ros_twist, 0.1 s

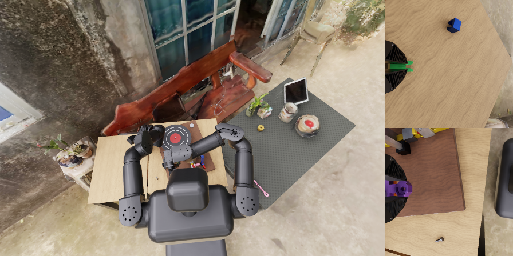R 290 90 145, 17 1 -98, -10 100 0, 22. L 424 356 40, -46 50 -73, 75 66 -2, 7. Camera -93 -20 1300, 49 -3 -87, -9 -100 -2

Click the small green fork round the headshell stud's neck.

right_twist: {linear: {x: 0.000, y: 0.000, z: 0.000}, angular: {x: 0.00, y: 0.00, z: 0.00}}
right_gripper: {position: 0.011}
left_twist: {linear: {x: -0.003, y: -0.006, z: 0.045}, angular: {x: 0.00, y: 0.00, z: 0.00}}
left_gripper: {position: 0.000}
